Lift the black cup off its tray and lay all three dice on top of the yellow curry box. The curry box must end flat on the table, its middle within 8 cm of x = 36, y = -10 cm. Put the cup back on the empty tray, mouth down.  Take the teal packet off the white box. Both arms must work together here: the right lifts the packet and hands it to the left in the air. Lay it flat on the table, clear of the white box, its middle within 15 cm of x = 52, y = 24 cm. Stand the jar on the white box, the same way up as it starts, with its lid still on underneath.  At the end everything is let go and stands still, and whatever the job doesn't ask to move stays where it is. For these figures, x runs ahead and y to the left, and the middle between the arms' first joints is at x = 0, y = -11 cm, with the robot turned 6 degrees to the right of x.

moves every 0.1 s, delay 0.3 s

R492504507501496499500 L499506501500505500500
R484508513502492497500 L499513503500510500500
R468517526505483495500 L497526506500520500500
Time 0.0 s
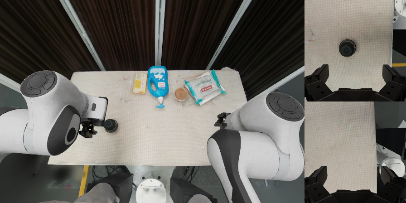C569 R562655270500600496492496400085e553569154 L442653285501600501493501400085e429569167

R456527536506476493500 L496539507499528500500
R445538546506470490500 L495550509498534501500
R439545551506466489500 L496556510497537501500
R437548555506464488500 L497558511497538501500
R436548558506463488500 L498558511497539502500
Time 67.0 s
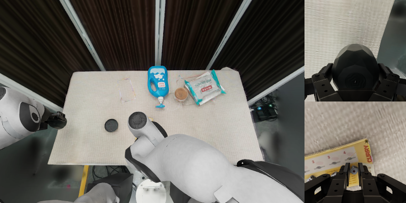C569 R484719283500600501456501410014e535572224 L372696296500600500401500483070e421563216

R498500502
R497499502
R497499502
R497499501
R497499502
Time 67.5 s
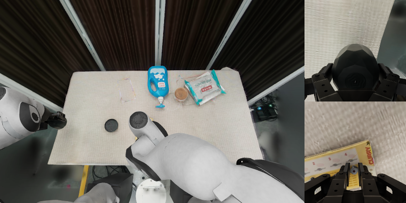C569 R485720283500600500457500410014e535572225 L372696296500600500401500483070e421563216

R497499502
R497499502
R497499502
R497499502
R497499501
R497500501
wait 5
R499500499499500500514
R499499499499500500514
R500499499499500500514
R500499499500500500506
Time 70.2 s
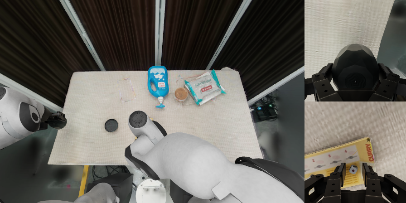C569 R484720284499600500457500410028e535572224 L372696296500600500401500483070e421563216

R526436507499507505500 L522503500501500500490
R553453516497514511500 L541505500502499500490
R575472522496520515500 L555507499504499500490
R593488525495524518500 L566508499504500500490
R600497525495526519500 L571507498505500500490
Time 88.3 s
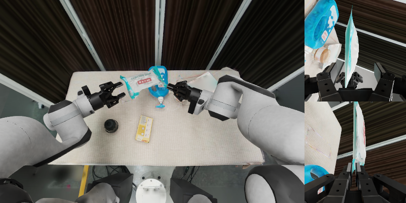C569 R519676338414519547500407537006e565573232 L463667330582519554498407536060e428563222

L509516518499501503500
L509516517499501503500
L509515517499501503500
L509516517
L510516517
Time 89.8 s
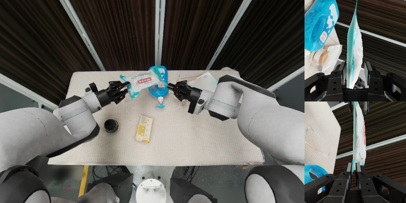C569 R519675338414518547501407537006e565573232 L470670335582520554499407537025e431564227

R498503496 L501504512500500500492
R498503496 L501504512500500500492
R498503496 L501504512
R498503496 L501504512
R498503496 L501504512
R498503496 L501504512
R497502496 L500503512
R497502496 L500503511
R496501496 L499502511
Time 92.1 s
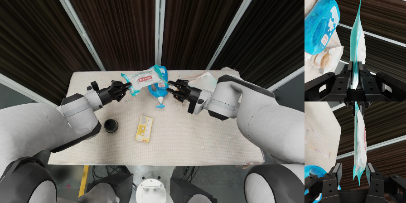C569 R518676338413518547500407537040e565573232 L470672337582521554500407537008e432565230

R502500499
R502500499
R502500499
R512497494
R521495489
R533495486500499498540 L489503499500500500493
R542495484501498496540 L479506497501500501493
R537495487503491487540 L460512493503500503493
R528495491505485479530 L446517488505501505493
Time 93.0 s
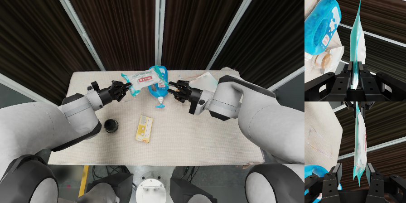C569 R520677336413519545499407537041e565573232 L470673338582522554500407537008e432566231

R518495498507480473516 L435522485506501506493
R513496506508478470500 L431524483506501506493
R512500511508478469500 L432525482506502506493
R511503513508478469500 L434525482506502506493
R512505514508478469500 L435524484506502506493
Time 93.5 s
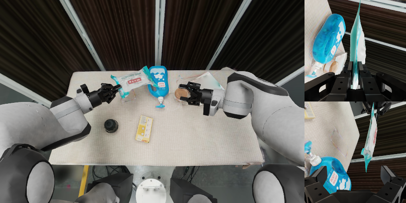C569 R532679331411535530473408530085e568572230 L453678337579523557503406534008e429567235

R513507514508478468500 L435524485506503506493
R513508515508479469500 L435525485506503506493
R513509516508479469500 L434525485506503507493
R513509517508479469500 L434526485506503507493
R513510518509478469500 L434526485506503507493
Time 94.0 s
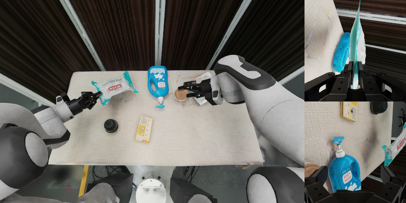C569 R537683331426567507433426505085e565572230 L426687331576524561509404526008e421572242

R513510518509478470500 L440527486505504506493
R512510518509478470500 L446530487505504505493
R511511518509479471500 L465536490503505504493
R510511518509479471500 L481542492502505502493
R507509517509481474500 L495539494500505501493
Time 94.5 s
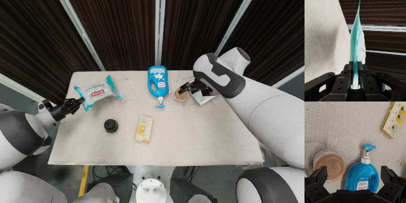C569 R542687333459591495413460472085e560572231 L400696327572525564517403519008e412580252

R505508515508483477500 L502534496500505500493
R505515514507490485500 L503524499501504500493
R506522513505496492500 L501515501
R506527511504500497500 L499506501
R506529509503501498500 L498500500
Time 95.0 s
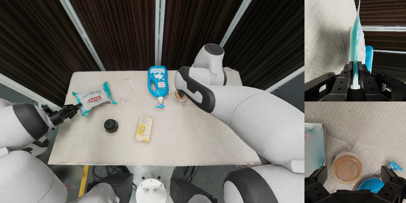C569 R546692335495600496417494444085e555573233 L393711325573527563519404519008e405592261

R503520508504501499500 L498498500
R500509507504501499500 L498497499
R499500507504501500500 L498497499
R499495506504501500500 L498497499
R498493507504501500500 L498497499
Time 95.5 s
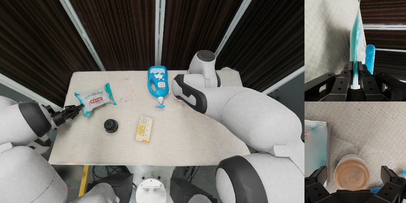C569 R548702337500600496419498442085e554577238 L394715325574526562519403518008e404595263

R498493506504501500500 L498498499
R499493506504501500500 L498498499
R499493506504501500500 L499498499
R499493506504501500500 L499498498
R498493506504501500500 L500498498
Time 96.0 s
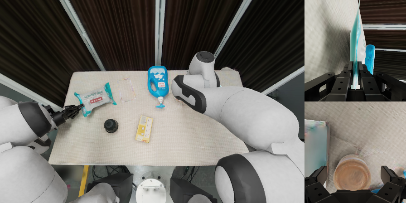C569 R548703337500600497419498442085e554577239 L393714325574526562519403517008e404595263

R498493506504501500500 L500498498
R499494504503501500500 L500498498
R499494503 L500498498
R499494503 L500498498
R499494503 L500498498
R499494503 L500499498
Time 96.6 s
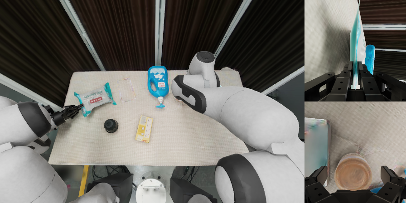C569 R548703338500600498419499442085e554577239 L393714325574526562520403517008e403595263

R499495502 L500499498
R499495500
R499496499
R499497498
R499498498
R499499498
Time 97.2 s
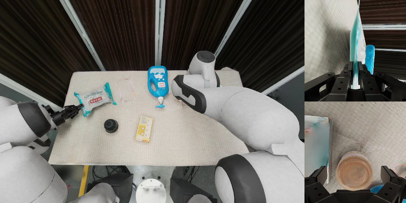C569 R548702339500600500419500442085e554577238 L393714325574526562520403516008e403595263

R499499498
R499499498
R499499498 L502500499
R499509498 L502503499496500504533
R499520498 L502506499493500508533
R500533497 L501511499489500513533
R500544498 L502513499485500517522
R499548502 L496506493487499514510
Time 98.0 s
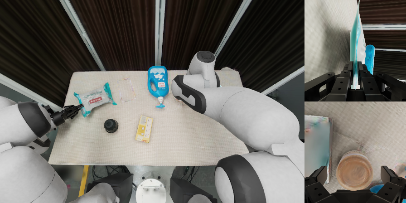C569 R548702339500600500419500442085e554577239 L393714325574526562520404517013e404595263

R498548505 L490498487490499510500
R495536511 L482492479494498505500
R492524516 L475491474495497503500
R489513522 L473487474496496501500
R488507526 L475481475498497500500
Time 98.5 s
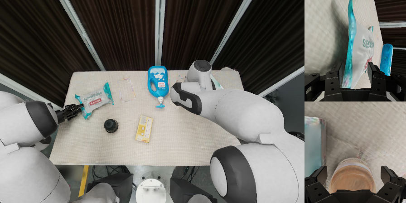C569 R548714337500600500419500442085e553581243 L391719324570544556535410526040e409592263

R488506526 L480468480499497499500
R489507523 L485458484499497499500
R492508518 L491459489499497499500
R495509513 L496458492499497499500
R497509510 L499462492499497499500
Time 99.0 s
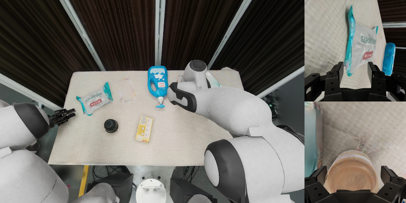C569 R544717342500600502419501442085e552584247 L380715315569547556538412528040e406589259

R499508507 L500467492498497499500
R499508506 L501472493498498499500
R499507506 L501477494498498499500
R499507506 L502481495498498499500
R499507506 L502484495498497499500
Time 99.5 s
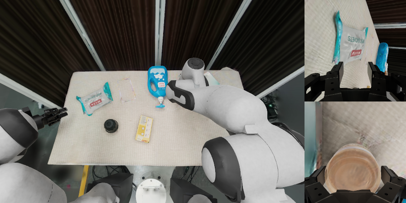C569 R543717344500600502419501442085e551586248 L376702313568547556538412528040e407582252

R499507506 L503485495498497499500
R499507506 L503485495498498499500
R499507506 L503485495498498499500
R499506505 L503485496498498499500
R499504503 L504488497498498499500
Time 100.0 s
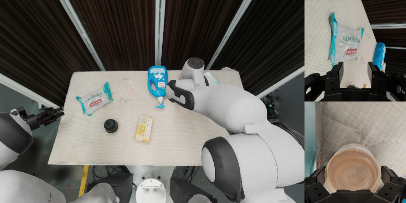C569 R543718344500600501419501442085e551586249 L375697311568547556538412528040e407579248

L505491497498498499500
L505493498498498499500
R500497498 L505495498498498499500
R500497498 L504495498
R500497498 L503496499
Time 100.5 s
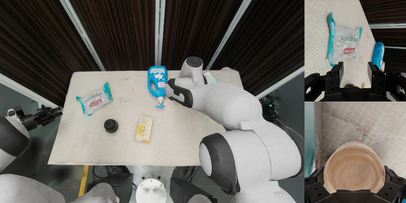C569 R543720346500600500418500442085e551589251 L375695311568547556537412528040e408577246

R500497498 L503497499
R500497498 L503497499
R500497498 L502498499
R500497498 L502498499
R500497498 L502497500
R500497498 L502497500
R500497498 L502497500
R500497498 L502497500
R500497498 L502497500
R500498498 L502498499
R500499497
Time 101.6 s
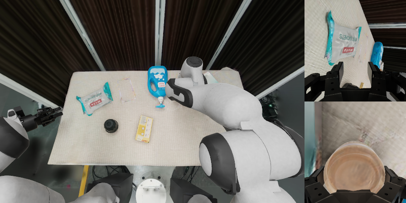C569 R543720346500600500418500442085e551589251 L375694310569546556536411529040e408577245

R500500497
R500500497
R500500496 L499502500
R500500496 L499502500
R500500496
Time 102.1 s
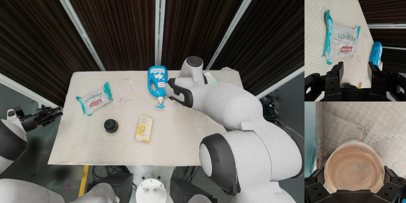C569 R543719346500600500418500442085e551588251 L376693310568546556536411529040e409576244

R500501496
R500501496
R500501496
R500501496
R500501496
R500501497
R500500497
hold
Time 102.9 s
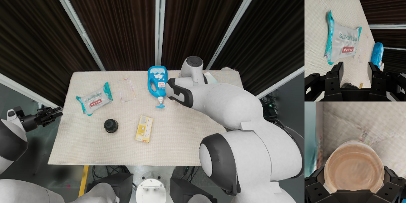C569 R543719346500600500418500442085e551588251 L376693310568547556536412530040e409576244

hold
hold
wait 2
R500500501500500500460
R500500501500500500460
R500500501500500500460
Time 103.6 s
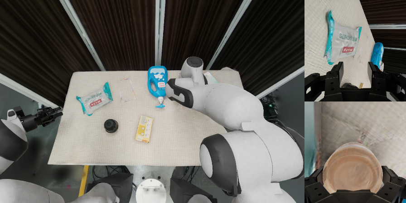C569 R543719345500600500418500443085e551588250 L376693310568547556536412530040e409576244

R500501501500500500460
R500501501500500500460
R500501501500500500460
hold
hold
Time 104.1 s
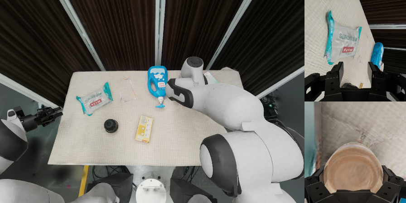C569 R543719345500600500418500443080e551588250 L376693310568547556536412530040e409576244

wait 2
R500490501
R500479501
R503463502
R506448503
R520453508
R534463512
R541477514
R546490517
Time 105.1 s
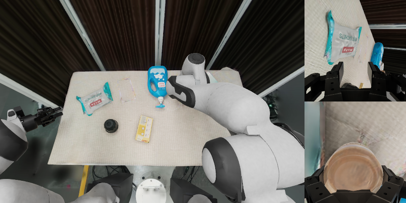C569 R543712345500600499418500443080e552585248 L376693310568547556536412530040e409576244

R547497519
R546499521
R531501519
R531502521
R533503523
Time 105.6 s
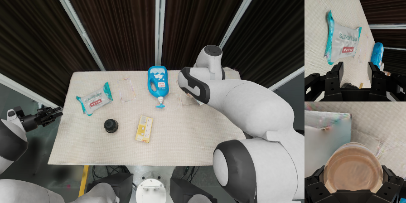C569 R559704348500600500417500445080e556582245 L376693310568547556536412530040e409576244

R538502525
R532502522
R531504521
R527505520
R524506519
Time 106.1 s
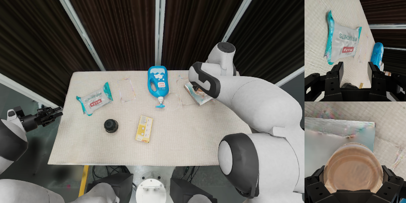C569 R572704352500600500417500445080e560585248 L376693310568547556536412530040e409576244

R520505518
R514509516
R508511513
R504512512
R502512511
